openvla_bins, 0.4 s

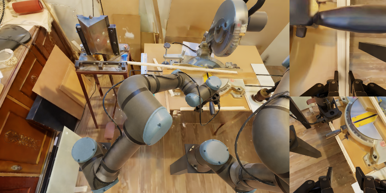R 636 -6 811, -39 30 87, 40 -79 46, 49. L 343 79 1067, -1 49 87, 2 87 -49, 22. Camera 978, 2 -49 -87

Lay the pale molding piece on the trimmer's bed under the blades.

128 128 128 128 128 128 140 123 178 99 128 131 133 0
